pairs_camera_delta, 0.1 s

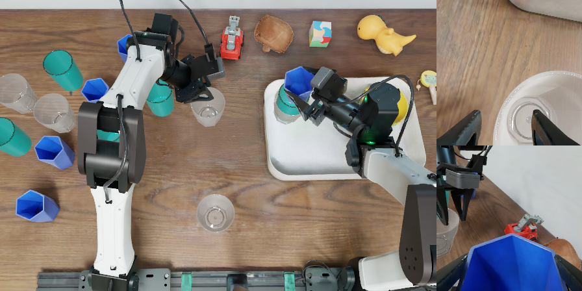R 174 -138 795, -73 -58 37, 62 -79 -2, 60. L -27 -137 917, 61 24 76, 17 89 -41, 38. Camera 906, 1 -32 -95

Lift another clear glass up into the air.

R: position x=-6 y=+5 z=+1 rotation rx=-3.4 ry=-2.2 rz=+0.7 grip=-11 | L: position x=+2 y=-1 z=+2 rotation rx=+0.1 ry=-0.5 rz=-0.5 grip=+1
